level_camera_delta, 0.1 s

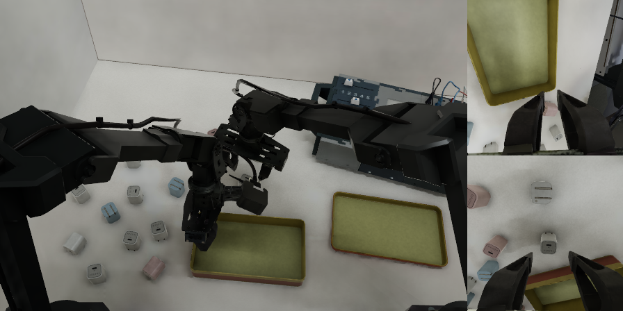R 30 749 474, 0 100 0, 90 0 -43, 52. L -58 729 307, -4 92 -39, -10 -39 -92, 16. Camera 820, 0 82 57, 100 0 0

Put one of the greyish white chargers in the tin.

R500500500500500500501 L499502496499501501499
